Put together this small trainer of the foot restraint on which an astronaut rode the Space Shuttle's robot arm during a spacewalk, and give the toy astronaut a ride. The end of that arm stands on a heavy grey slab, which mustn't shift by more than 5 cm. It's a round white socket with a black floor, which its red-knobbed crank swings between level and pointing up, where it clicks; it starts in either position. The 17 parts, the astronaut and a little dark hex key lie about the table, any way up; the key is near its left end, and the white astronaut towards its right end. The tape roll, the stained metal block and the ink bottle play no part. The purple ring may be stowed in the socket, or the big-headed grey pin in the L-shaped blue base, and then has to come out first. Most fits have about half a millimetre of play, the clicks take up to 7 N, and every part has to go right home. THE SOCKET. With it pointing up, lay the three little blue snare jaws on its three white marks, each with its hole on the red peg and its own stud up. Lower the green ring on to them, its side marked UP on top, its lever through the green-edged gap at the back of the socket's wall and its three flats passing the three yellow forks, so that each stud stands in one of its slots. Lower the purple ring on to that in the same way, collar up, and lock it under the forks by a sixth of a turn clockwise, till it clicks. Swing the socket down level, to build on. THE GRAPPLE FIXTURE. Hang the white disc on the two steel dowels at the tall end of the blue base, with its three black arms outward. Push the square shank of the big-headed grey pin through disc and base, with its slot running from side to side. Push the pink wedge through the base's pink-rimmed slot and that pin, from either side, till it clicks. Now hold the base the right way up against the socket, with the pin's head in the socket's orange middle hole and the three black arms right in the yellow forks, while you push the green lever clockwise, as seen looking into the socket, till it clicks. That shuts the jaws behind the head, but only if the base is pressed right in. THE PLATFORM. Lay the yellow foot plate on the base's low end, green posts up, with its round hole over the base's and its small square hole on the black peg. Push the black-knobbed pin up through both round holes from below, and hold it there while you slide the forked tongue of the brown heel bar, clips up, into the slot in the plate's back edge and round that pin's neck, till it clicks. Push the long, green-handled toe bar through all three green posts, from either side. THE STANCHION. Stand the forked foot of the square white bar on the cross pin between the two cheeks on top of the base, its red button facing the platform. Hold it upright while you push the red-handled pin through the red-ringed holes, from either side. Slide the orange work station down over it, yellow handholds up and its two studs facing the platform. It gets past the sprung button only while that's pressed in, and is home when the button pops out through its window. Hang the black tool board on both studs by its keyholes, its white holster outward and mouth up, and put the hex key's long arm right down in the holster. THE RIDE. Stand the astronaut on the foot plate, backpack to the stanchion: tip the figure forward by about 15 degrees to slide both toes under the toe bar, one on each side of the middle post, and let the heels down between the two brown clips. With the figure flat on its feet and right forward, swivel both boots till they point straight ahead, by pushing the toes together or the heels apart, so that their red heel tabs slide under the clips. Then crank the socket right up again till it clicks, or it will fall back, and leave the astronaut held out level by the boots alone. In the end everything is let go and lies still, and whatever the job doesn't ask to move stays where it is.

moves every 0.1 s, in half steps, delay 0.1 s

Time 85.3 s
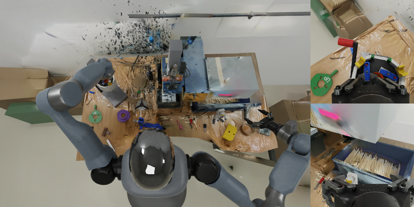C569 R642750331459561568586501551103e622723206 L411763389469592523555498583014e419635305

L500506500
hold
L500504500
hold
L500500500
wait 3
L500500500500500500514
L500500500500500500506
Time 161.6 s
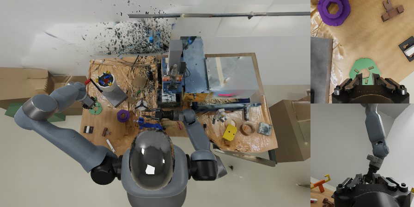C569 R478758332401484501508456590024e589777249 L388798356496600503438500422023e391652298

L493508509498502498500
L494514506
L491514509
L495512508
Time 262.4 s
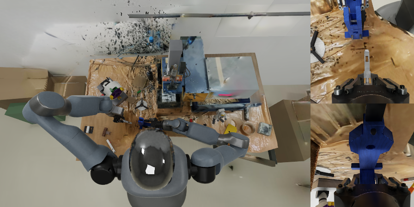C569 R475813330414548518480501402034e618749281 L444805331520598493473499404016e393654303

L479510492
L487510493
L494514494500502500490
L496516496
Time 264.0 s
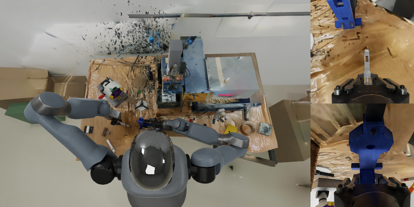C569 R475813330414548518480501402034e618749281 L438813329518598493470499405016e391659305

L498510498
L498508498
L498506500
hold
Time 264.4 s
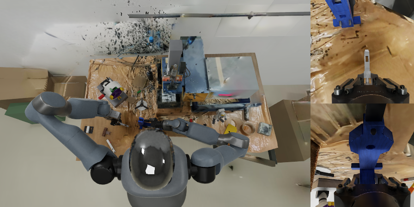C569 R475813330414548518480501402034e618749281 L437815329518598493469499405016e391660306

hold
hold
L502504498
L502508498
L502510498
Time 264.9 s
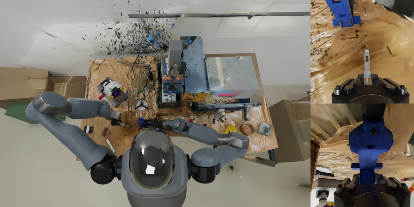C569 R475813330414548518480501402034e618749281 L437815328518598493469499405016e391661306

L502510500500502500490
L502508502
L502508502
L500508502
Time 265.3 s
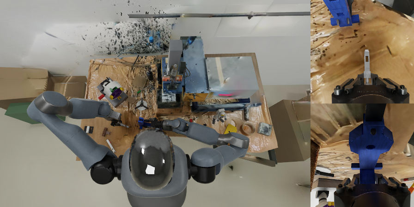C569 R475813330414548518480501402034e618749281 L437817328518598493468499405016e392662307

L500508502
L502506502
L502506502
L502506502
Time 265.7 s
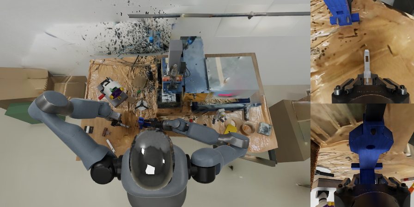C569 R475813330414548518480501402034e618749281 L437819328518598493468499405016e392663308

L502506502
L500500500
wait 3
L500498500500500500514
L500498500500500500509
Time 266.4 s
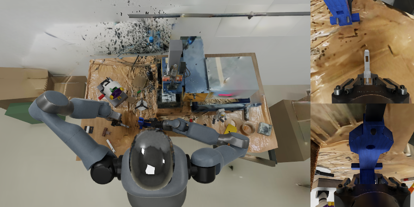C569 R475813330414548518480501402034e618749281 L437819328518598493468499405017e392664308

L500498500500500500507
hold
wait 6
L505466510502496498500
L508432519502490494500
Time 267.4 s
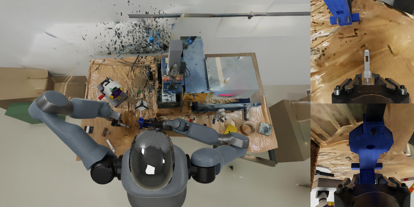C569 R475813330414548518480501402034e618749281 L437816328519598493469499405024e391662307

L516450527503488492500
L520484525504486494500
L522498520504486494500
L524498522503488492500e481518491
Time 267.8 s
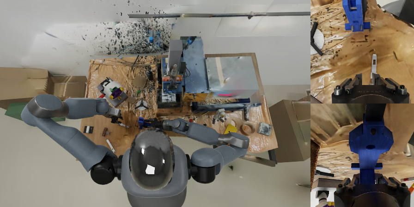C569 R475813330414548518480501402034e618749281 L441810333523597497477502403024e389659302

L519500519504488494500e481518491
L517500519502488494500
L521498518501486492500
L520498523503486492500
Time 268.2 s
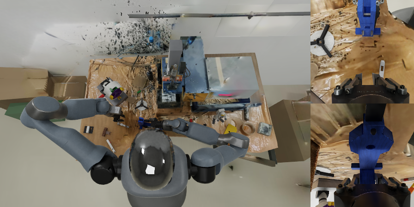C569 R475813330414548518480501402034e618749281 L445809337529596501488505401024e386662300

L520498523503486492500
L515498519502488496500
L514498519502488496500
L518496523502486494500
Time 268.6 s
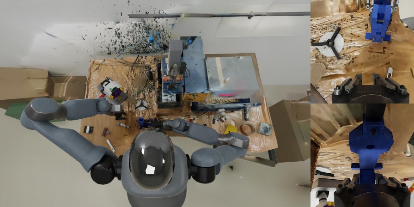C569 R475813330414548518480501402034e618749281 L449808341533594506497507400024e384664300

L518496523501484492500
L518496525501484492500
L509500515500490496500
L509498517500490496500
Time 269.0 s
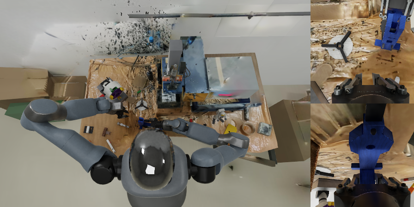C569 R475813330414548518480501402034e618749281 L452807345537593509506507400024e383666299

L514496523500484494500
L516496527502482494500
L516496523502484494500
L516496521499484492500
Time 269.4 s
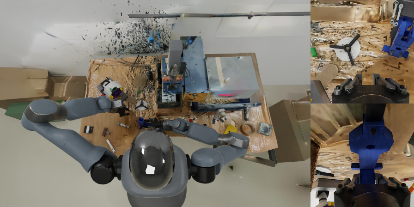C569 R475813330414548518480501402034e618749281 L455806349539591513517507402024e382668299

L514496525497482492500
L512496527498480494500
L510496523500484496500e490518497
L510496519500486496500e490518495
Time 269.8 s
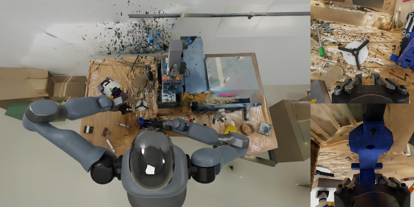C569 R475813330414548518480501402034e618749281 L458805354542589517531504405024e381671299

L510496519498484494500
L510496519498486494500
L508496519500486496500
L505496518500488496500
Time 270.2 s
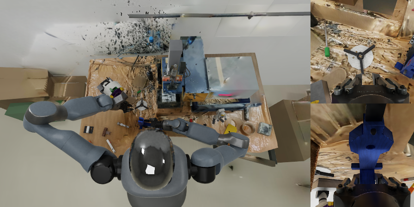C569 R475813330414548518479501402034e618749281 L460804358543588521541502409024e380673299

L507502512500492496500
L505510510
L507512508498496500500
L507508508
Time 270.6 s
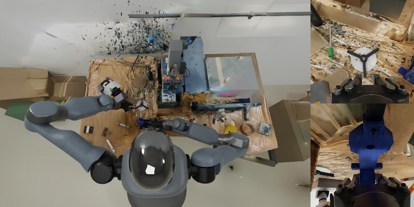C569 R475813330414548518479501402034e618749281 L461804359544587522544501410024e380674300

L505508508500496498500
L503508508
L502508506
L505508508500496500500
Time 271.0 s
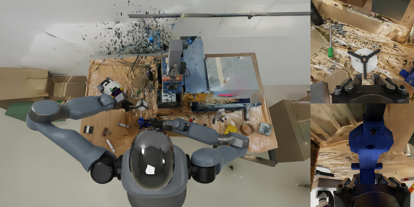C569 R475813330414548518479501402034e618749281 L462805360544587522546500411024e381675301

L507508508
L504508506
L505508508500498498500
L505508508500496498500
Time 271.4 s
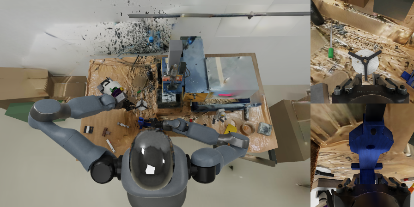C569 R475813330414548518479501402034e618749281 L463807361544587523547499412024e382676303

L505508508
L505508508500496500500
L502506506
hold
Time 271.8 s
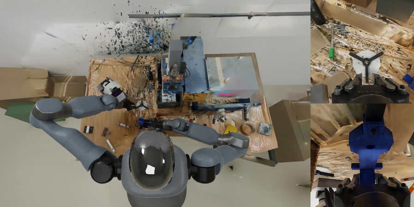C569 R475813330414548518479501402034e618749281 L464808362544587524549499413024e382677304

hold
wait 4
L504508502
L508514503
L510518503498500498500
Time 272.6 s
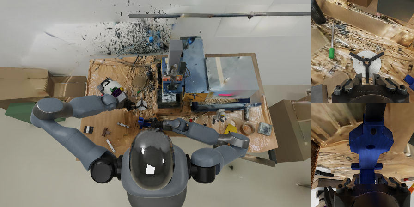C569 R475813330414548518479501402034e618749281 L465809363544587524550499413024e383678305

L508516503
L506512504
L506510504
L506510504
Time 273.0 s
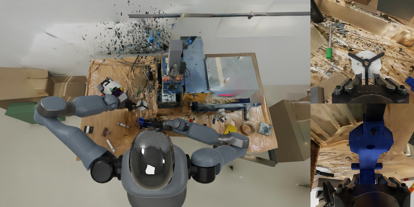C569 R475813330414548518479501402034e618749281 L467812363544587523550498413024e385680308

L506510502
L506510502
L504508504
L504508504
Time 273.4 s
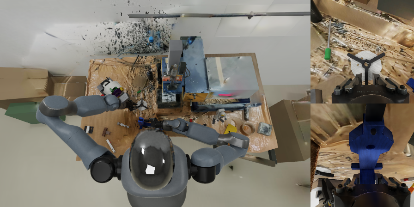C569 R475813330414548518479501402034e618749281 L468814364544587523550498413024e386681310

L504508504
L504508502
L502506502
L504506504
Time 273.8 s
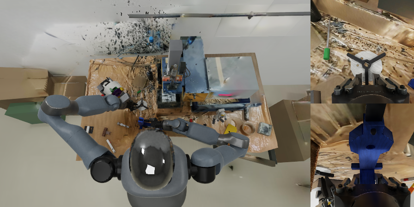C569 R475813330414548518479501402034e618749281 L468816364544587523550498413024e387682311

L504506504
L504508502
L504506502
L504506502
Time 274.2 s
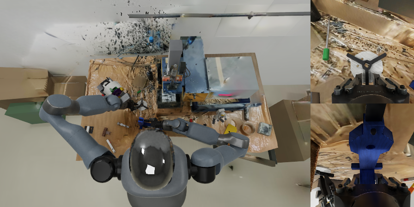C569 R475813330414548518479501402034e618749281 L469817365544587523550498413024e388683312

L504506504
L502504502
hold
hold
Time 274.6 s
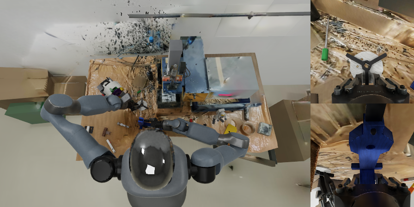C569 R475813330414548518479501402034e618749281 L470818365544587523550498413024e388684313

hold
L500500500500500498476
L500500500500500500476
L498500498498500500485
L498500498498500500493
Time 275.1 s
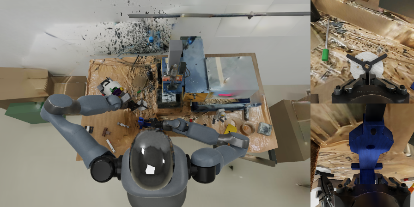C569 R475813330414548518479501402034e618749281 L470818365545586523550498413008e388684313

L500500498500500500493
L500502498500500500493
L500500498
L500500500
